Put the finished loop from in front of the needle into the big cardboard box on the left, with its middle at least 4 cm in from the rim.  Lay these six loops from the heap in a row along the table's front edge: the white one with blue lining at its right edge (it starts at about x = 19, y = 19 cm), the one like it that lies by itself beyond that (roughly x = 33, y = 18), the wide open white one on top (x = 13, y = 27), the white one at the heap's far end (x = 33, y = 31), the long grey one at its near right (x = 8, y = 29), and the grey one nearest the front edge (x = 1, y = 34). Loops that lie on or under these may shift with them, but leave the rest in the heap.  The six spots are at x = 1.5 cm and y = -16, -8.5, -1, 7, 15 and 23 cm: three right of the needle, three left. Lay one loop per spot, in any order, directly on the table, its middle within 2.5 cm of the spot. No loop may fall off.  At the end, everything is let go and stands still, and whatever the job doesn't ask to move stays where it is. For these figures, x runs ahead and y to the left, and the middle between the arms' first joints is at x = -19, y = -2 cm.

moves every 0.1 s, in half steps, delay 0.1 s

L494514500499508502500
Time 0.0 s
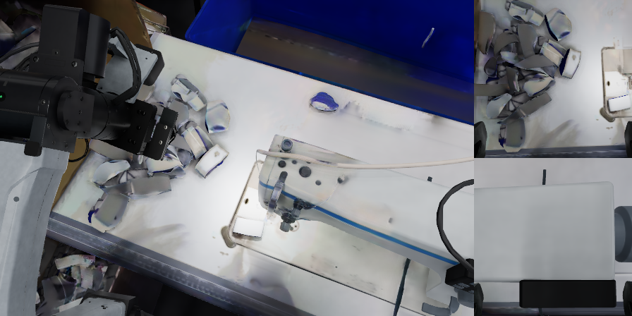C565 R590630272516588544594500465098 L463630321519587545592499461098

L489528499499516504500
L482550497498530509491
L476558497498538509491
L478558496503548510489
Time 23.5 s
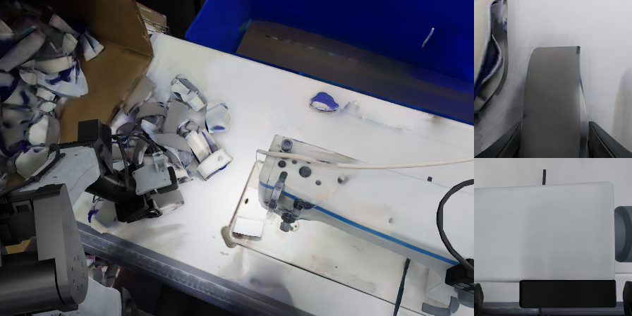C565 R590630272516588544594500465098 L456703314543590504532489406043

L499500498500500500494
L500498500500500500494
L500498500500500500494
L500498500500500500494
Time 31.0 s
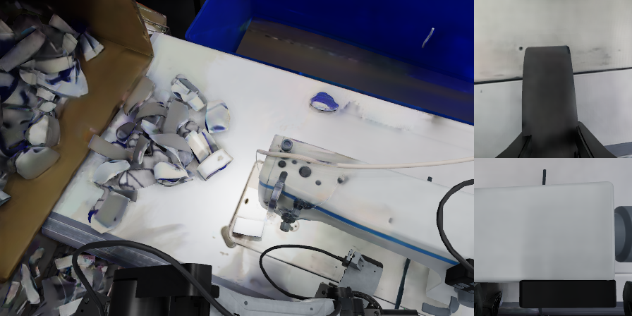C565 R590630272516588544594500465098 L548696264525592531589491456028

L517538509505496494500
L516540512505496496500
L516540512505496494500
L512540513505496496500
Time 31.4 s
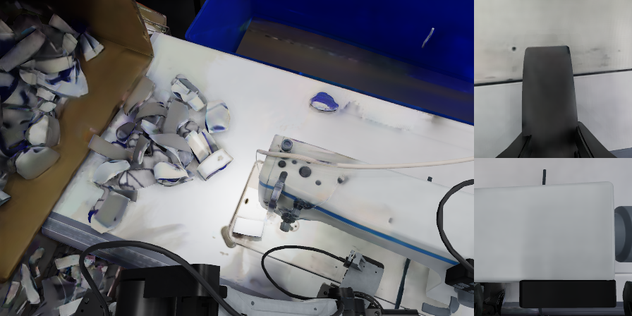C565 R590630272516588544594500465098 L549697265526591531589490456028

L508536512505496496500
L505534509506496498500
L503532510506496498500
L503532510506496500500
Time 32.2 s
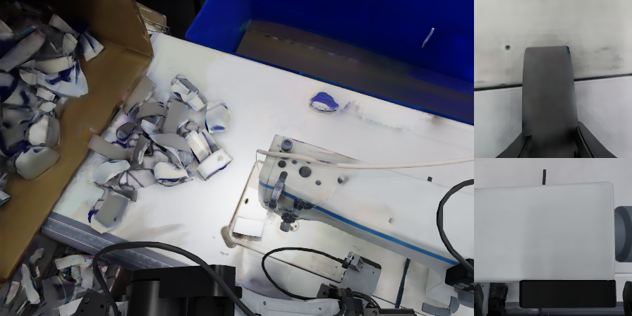C565 R590630272516588544594500465098 L549702265525592531589490456035

L502498508505498496519
L500498506
L499498504
hold
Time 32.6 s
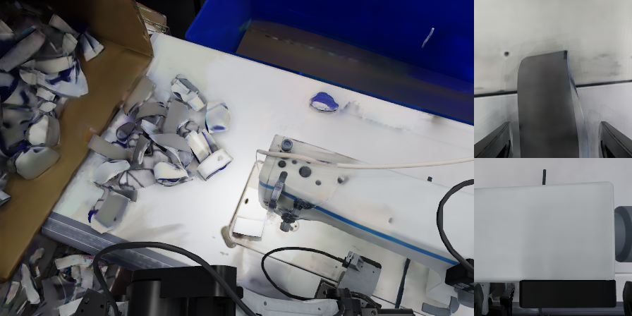C565 R590630272516588544594500465098 L550702266527590533589490457062

hold
hold
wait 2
L493476492
L487452483
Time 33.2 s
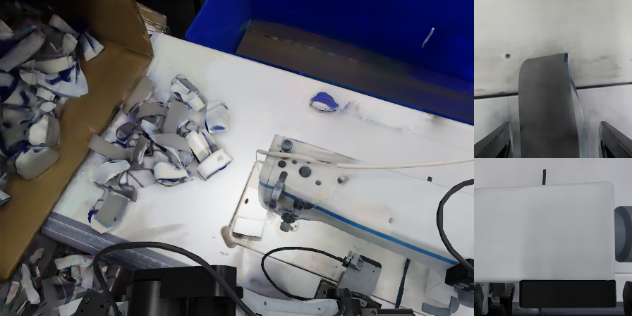C565 R590630272516588544594500465098 L550702266527590534590490457062

L464430486504500499500
L448408488510498497500
L430418502517500495495
L414448520524498497495
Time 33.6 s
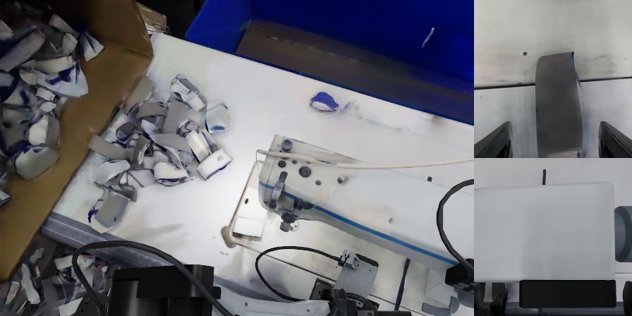C565 R590630272516588544594500465098 L546695266528589536590488458061

L404476533529498500495
L435482526523500499500
L447474526524502495495
L454466528524504489495
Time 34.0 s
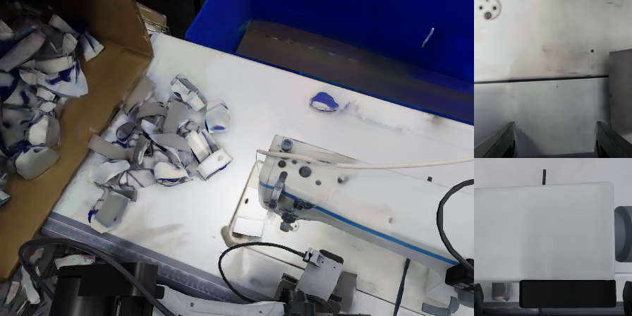C565 R590630272516588544594500465098 L530693270525584547591496460054

L435468534526506490500
L456470528520506492500
L461472529519510492500
L455474532515514495500
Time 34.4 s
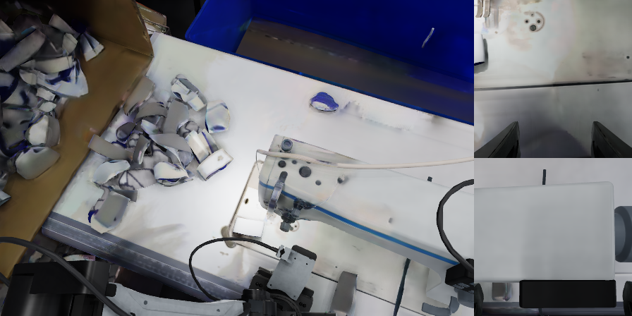C565 R590630272516588544594500465098 L521691274527580554591498458052

L434478539514516498500
L455476530512514498500
L459480529510518499500
L453484531507522504500
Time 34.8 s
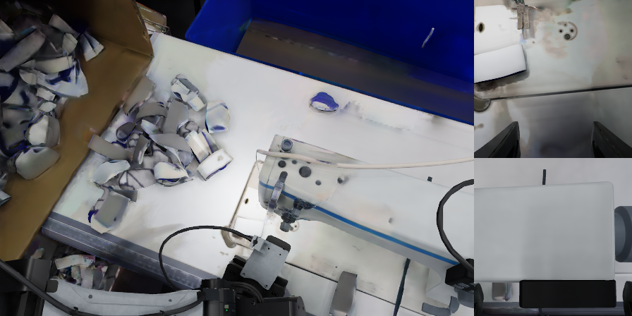C565 R590630272516588544594500465098 L510690279530576557589499454052

L436488536506524505500
L460488520503524503500
L463492517500532506500
L458496521497540509500
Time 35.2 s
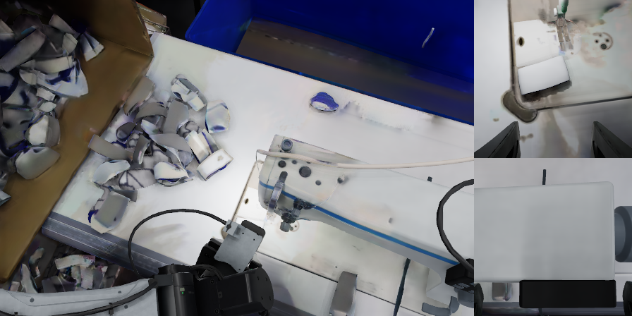C565 R590630272516588544594500465098 L500688287531574560587503451052

L446494529495542510500
L450488530493554512500
L458492527491566517500
L480500508490564516500
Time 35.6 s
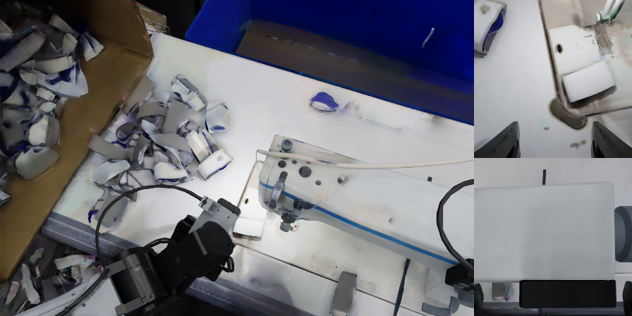C565 R590630272516588544594500465098 L485687298530577556583508445052

L492490507491574511500
L499476517494580506500
L506466519498564501500
L509462524502568499500
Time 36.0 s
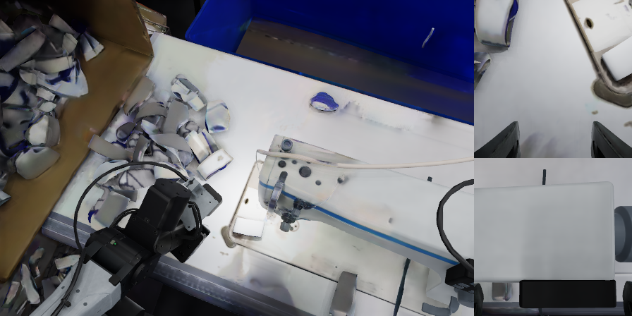C565 R590630272516588544594500465098 L477689303530584545572511432052

L504462526502574499500
L500460529503558497500
L498460534505562496500
L495464531504568499500
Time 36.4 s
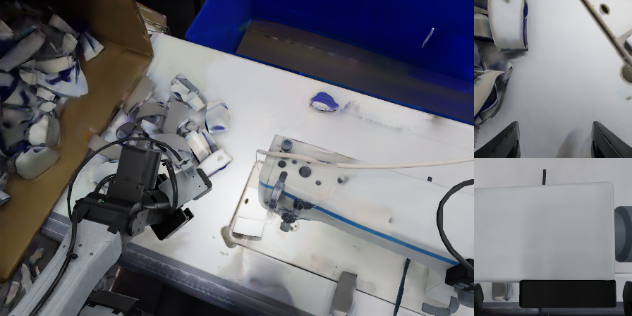C565 R590630272516588544594500465098 L472688309534587535555512417052

L498462528505554496500
L493462533508556498500
L490462535506560498500
L492468530503548497500
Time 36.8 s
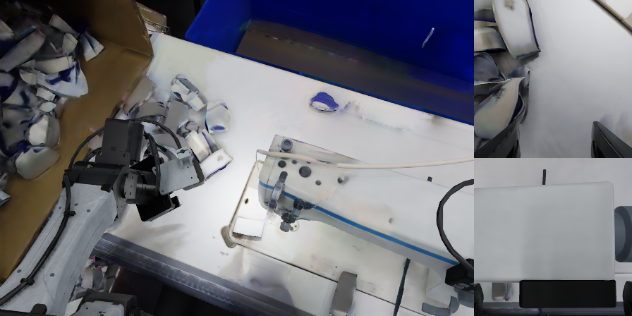C565 R590630272516588544594500465098 L465686317535590526533514407052

L488466535505552496500
L488468529505554496500
L489470526503546495500
L493474525505544494500
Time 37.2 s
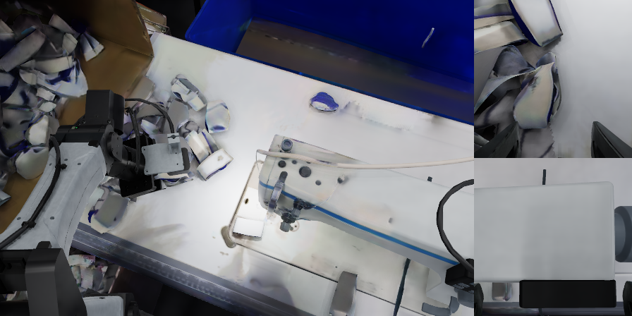C565 R590630272516588544594500465098 L459684326533592521515517403052

L499478517503542495500
L498480520502540493500
L501480516502534493500
L508488506502526491500
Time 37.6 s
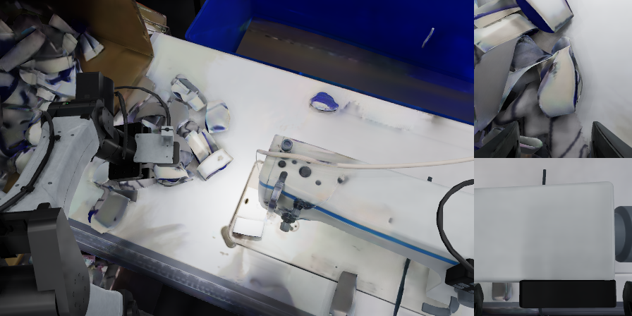C565 R590630272516588544594500465098 L456684330533593518500519402052

L516494499499520490500
L522500496498514488500
L522502496498510488500
L522504497500510487500
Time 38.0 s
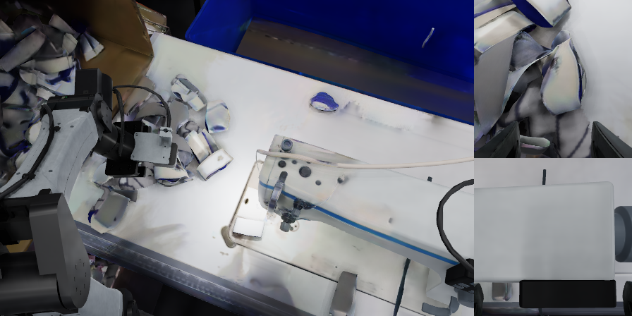C565 R590630272516588544594500465098 L455685331533593516493519402052

L523508499501510489500
L522510497498508488500
L524506497498508488500
L524500497498508488500
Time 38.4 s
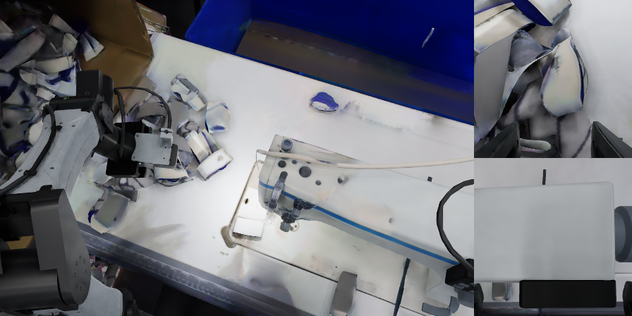C565 R590630272516588544594500465098 L455687332533593516492519402052

L524498495498508488500
L523496493498508488500
L523496493498508488500
L523496493498506488500
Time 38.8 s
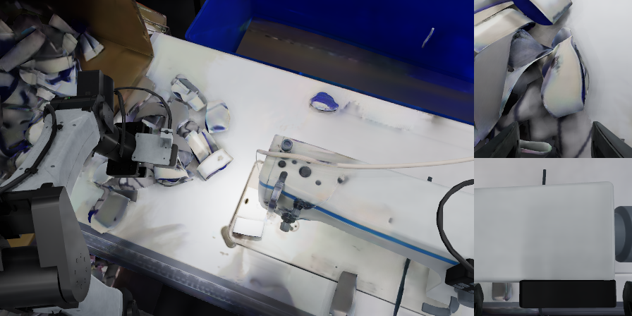C565 R590630272516588544594500465098 L455687332533593515492519402052

L519496494499504490500
L515496493498502492500
L511498495
L506500494
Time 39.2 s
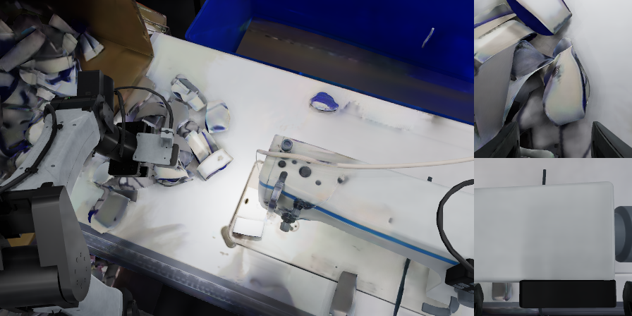C565 R590630272516588544594500465098 L457687332537591515491520402052

L503500495
L500500494
L499500496
L499500496
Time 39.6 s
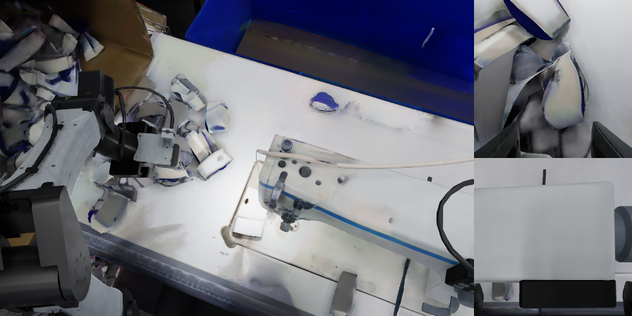C565 R590630272516588544594500465098 L457687331539591514491519402052

hold
hold
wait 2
L505518503504502499500
L513534502506504498500
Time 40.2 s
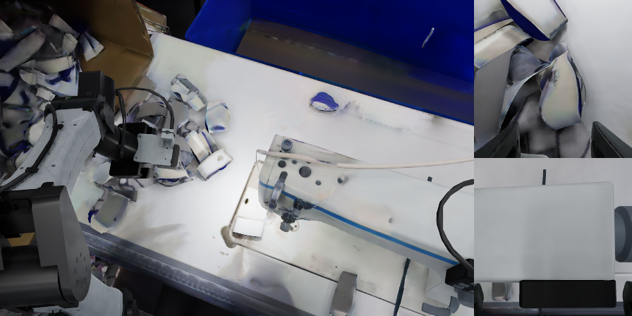C565 R590630272516588544594500465098 L458687331539591514491519402052

L516546504508504498500
L517544514512504498500
L514532525514502498500
L511524528514500498500
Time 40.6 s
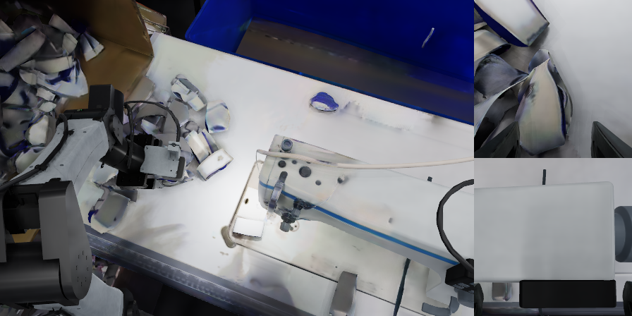C565 R590630272516588544594500465098 L460694328539591511488517402052

L511520528512498498500
L509520524510496499500
L511520522508496500500
L510522520508496498500
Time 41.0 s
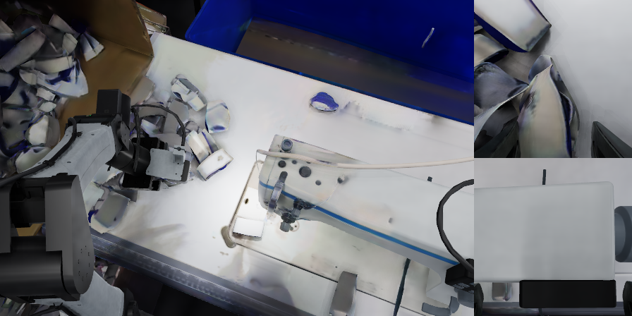C565 R590630272516588544594500465098 L462698329540591512487519403051

L505516517508496498500
L503510516506496498500
L501502518508496498500
L501498518508496500500
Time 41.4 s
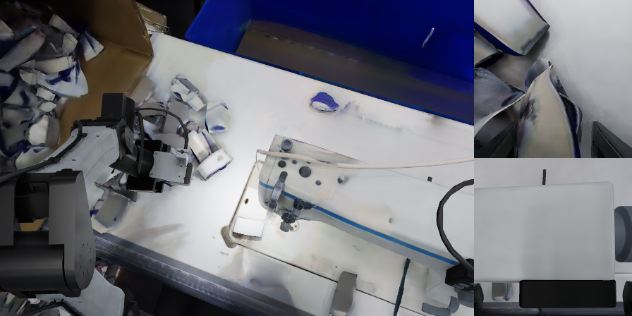C565 R590630272516588544594500465098 L463700329540591513487519403051

L501498516506496498495
L500498515506496498495
L500498513504496499494
L500500508504498499494
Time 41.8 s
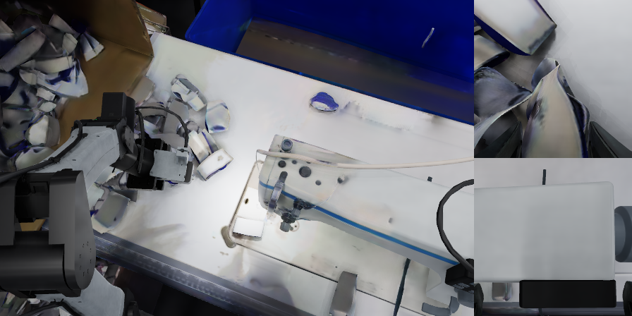C565 R590630272516588544594500465098 L463700330540591515488521403046

L500500506502498499494
L499500502502498499494
L500500500500500500494
L500500500500500500494
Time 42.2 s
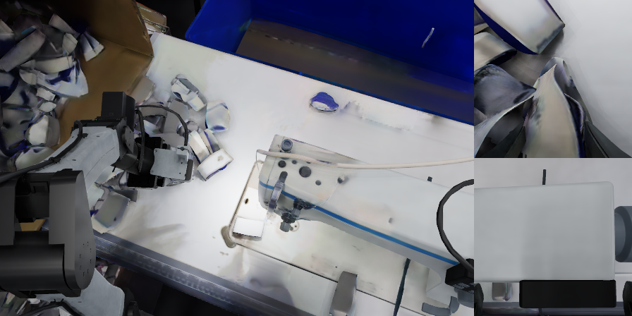C565 R590630272516588544594500465098 L463700331540590516489522403040

L499500498500500500495
L499500498500500500495
L496490493500500500507
L494480487
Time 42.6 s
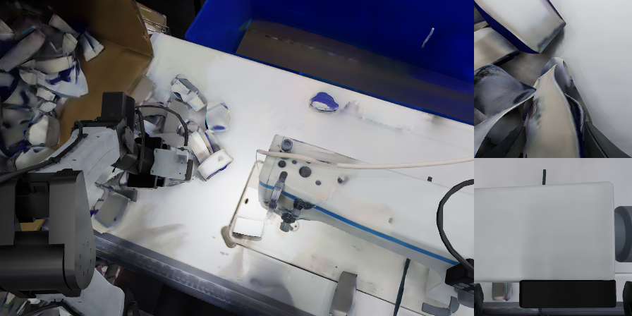C565 R590630272516588544594500465098 L463700331540590516489522403039

L491460478
L488440468
L486432467
L484436469
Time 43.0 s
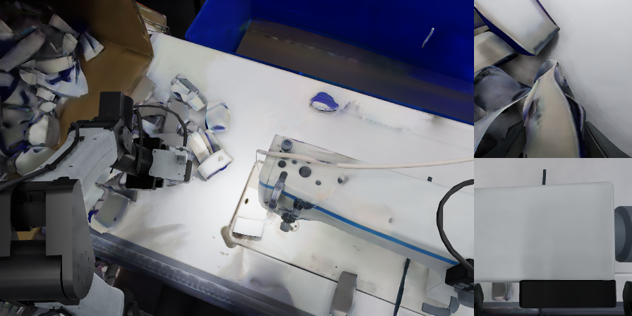C565 R590630272516588544594500465098 L462696329540590516489522403039

L489454478
L492466488
L493470498
L492472502
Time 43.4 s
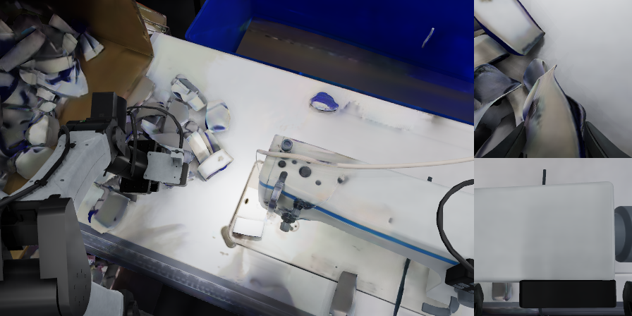C565 R590630272516588544594500465098 L462693325540590514489520403039

L493470504506502500500
L494474506506502500500
L497484503
L500496500
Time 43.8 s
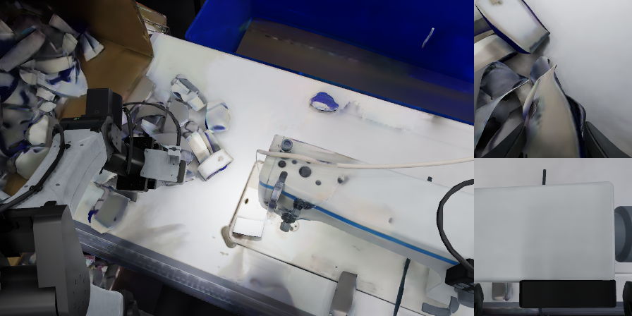C565 R590630272516588544594500465098 L461690326540590516489522403039

hold
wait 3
L509502489499492498500
L520502477499482496500
L537502457497470490500
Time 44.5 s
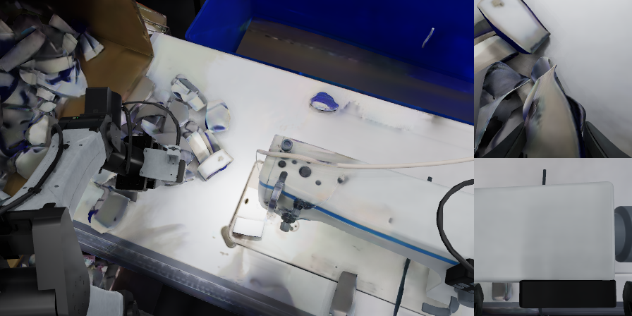C565 R590630272516588544594500465098 L461689325540590517491523403039

L551506447498460486500
L559508447499452484500
L561506452501446481500
L560506457501440481500
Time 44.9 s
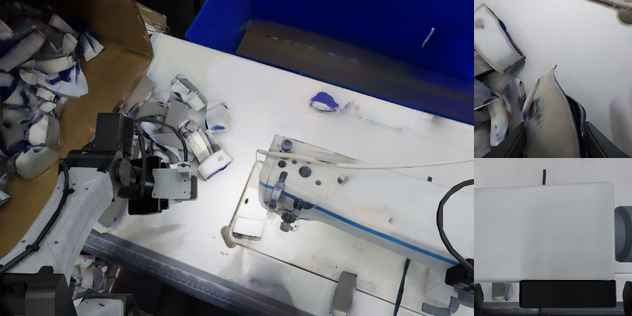C565 R590630272516588544594500465098 L468689314542588522506521402039

L555506462503438482500
L548508467504434484500
L543506470506430486500
L541506475508426485500
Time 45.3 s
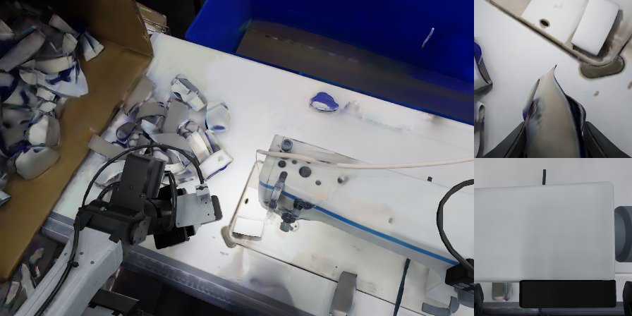C565 R590630272516588544594500465098 L481689300545583532530519407039

L537504478510424484500
L537502483512418484500
L536498487514414483500
L542494494518416484500
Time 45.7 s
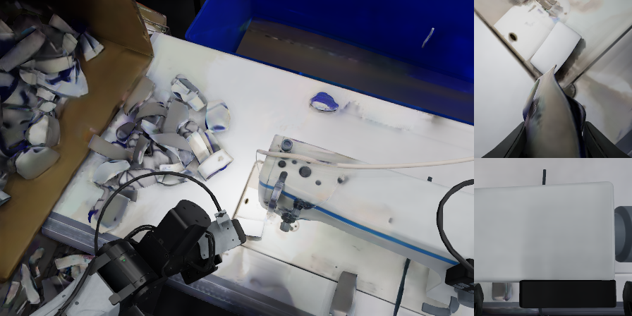C565 R590630272516588544594500465098 L489690290542582539546517413039

L546490501522416483500
L547486509524422482500
L567466513526430475500
L579460512525438472500
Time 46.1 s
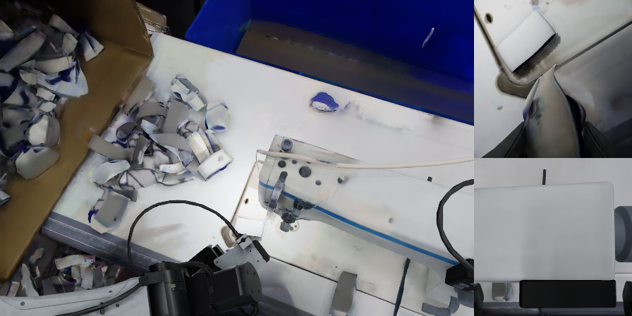C565 R590630272516588544594500465098 L498694281526583550567521429039

L587462503523446472500
L559472507521460479500
L553480503518464484500
L556482500515468489500
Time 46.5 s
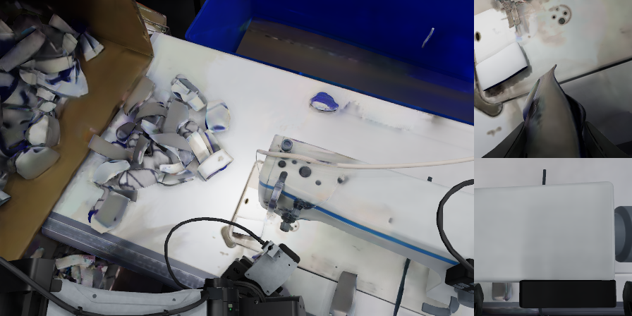C565 R590630272516588544594500465098 L510691278524579556580517442039

L576486488513470494500
L556488493515476493500
L551492495502476501500
L550498493493478511500
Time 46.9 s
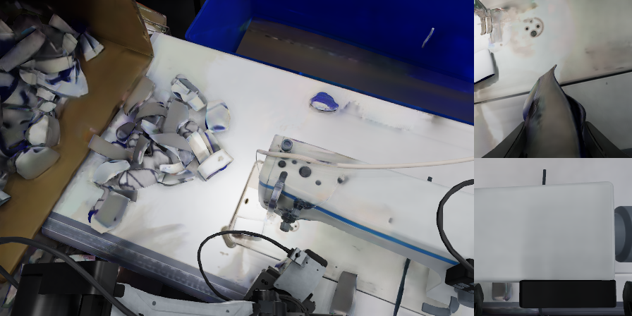C565 R590630272516588544594500465098 L521690274519581556585515450039

L544500495493482511500
L536518493485486513500
L520532498479488521500
L516532504485490519500
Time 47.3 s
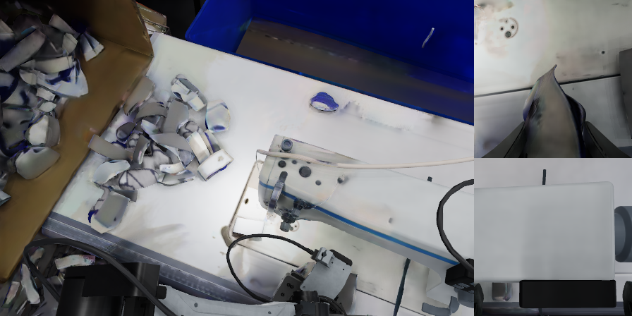C565 R590630272516588544594500465098 L530690271514586549587513452039

L511538507491492513500
L497542509498496509500
L498546513502496508500
L501546516506496506500
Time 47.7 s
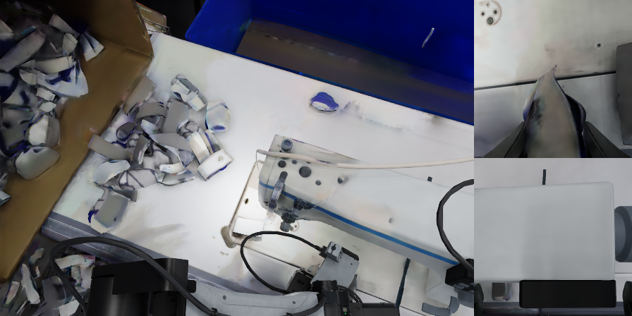C565 R590630272516588544594500465098 L532693271508591542588513454039

L503544518507498504500
L503540518507498502500
L501538518509498502500
L498542520509498503500
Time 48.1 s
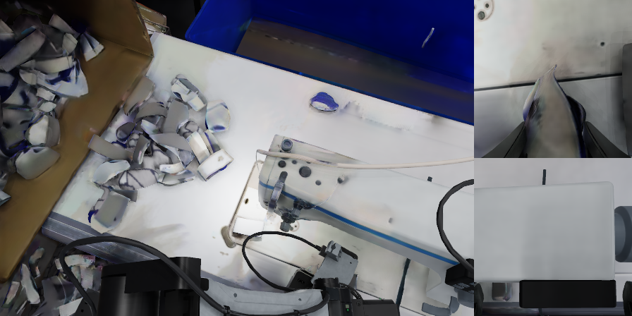C565 R590630272516588544594500465098 L533696272507591540588513454039

L497544518509498503500
L497540518509500503500
L497532518509500503500
L496528516509500503500
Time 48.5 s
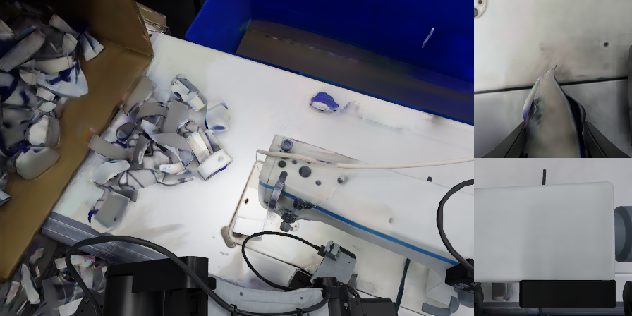C565 R590630272516588544594500465098 L533699272507591540588513454039

L496526516509500503500
L494526514510498505500
L494526514510498505500
L492526515510498505500
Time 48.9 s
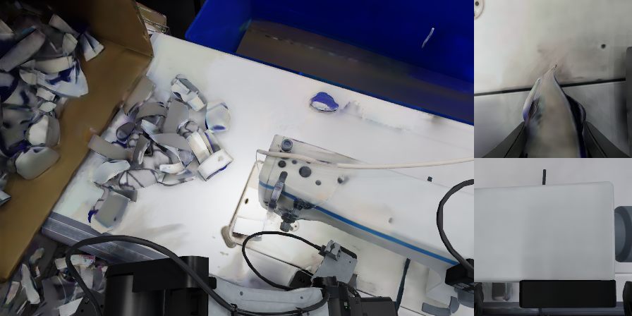C565 R590630272516588544594500465098 L533699272507591540588513454039

L492520515509498503520
L496508516511498501520
L502498514510498499512
L501498510506500500500
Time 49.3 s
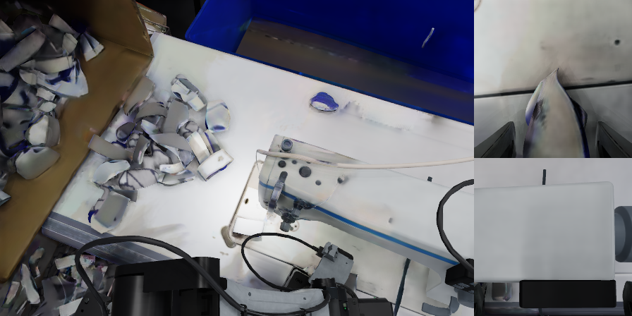C565 R590630272516588544594500465098 L533703273506590542588516455058

L499498504
hold
hold
hold
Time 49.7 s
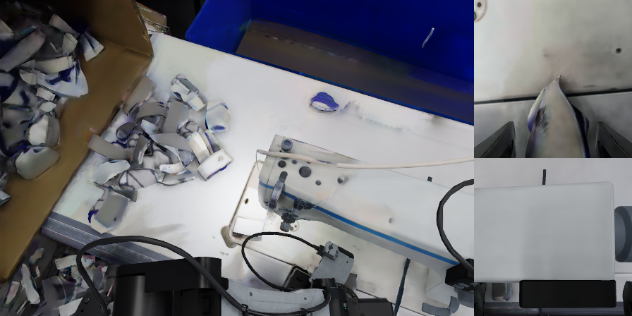C565 R590630272516588544594500465098 L533702274505590544588517455058

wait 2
L499478490
L498458480
L492434473503500497500
L493412469508498491500
L482416482519496482511
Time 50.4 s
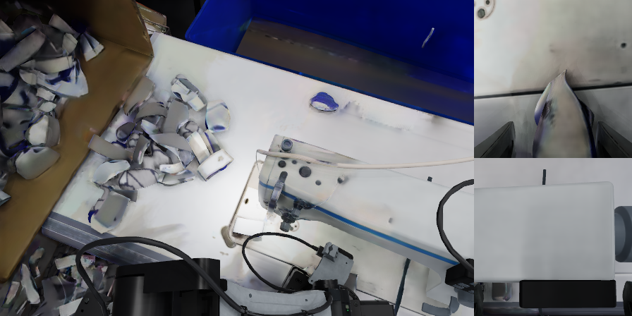C565 R590630272516588544594500465098 L531700273503589545587519455058

L473428500530492474511
L460448519537488472513
L455464524539486471507
L460466533542484466509
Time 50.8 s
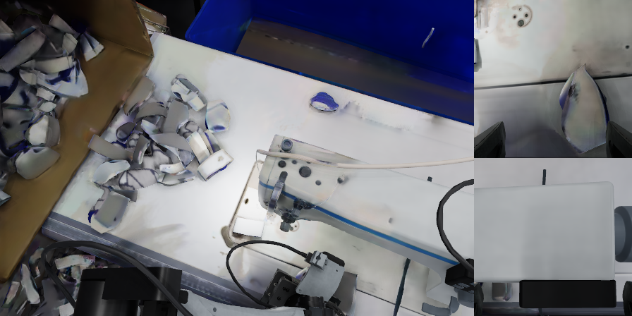C565 R590630272516588544594500465098 L525693272508582556589519460073

L462462539542484460506
L454462547538482459505
L451462551532480461500
L456464549526482463500
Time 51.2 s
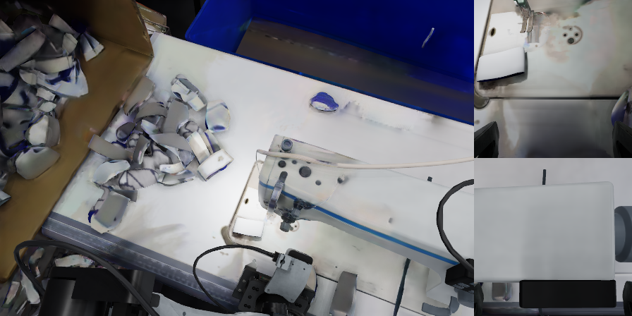C565 R590630272516588544594500465098 L514692278511569572594517469081

L463472549523482466500
L466482548518484469500
L473486542515486474500
L481486533514490477500
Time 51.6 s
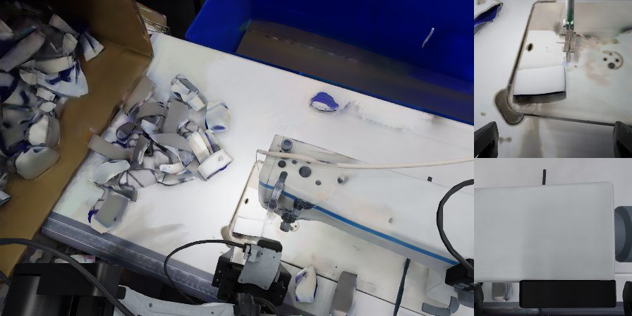C565 R590630272516588544594500465098 L504692286511559580597509480082

L491482526512494478500
L500488521509496483500
L505492517506498486500
L509496516505500488500
